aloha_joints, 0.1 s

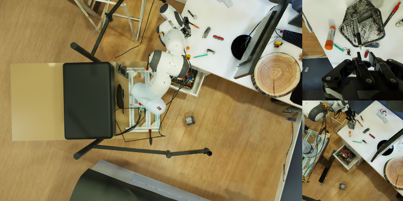R joints 47 28 25 -117 -62 123 136, 303 505 167, 56 -19 -81, 35 94 2, 26. Camera 49 -12 1982, -2 0 -100, 100 -3 -2
[0.824, 0.487, 0.432, -2.035, -1.078, 2.153, 2.366, 0.30]

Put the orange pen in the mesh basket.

[0.707, 0.453, 0.477, -2.007, -0.885, 2.232, 2.163, 0.29]
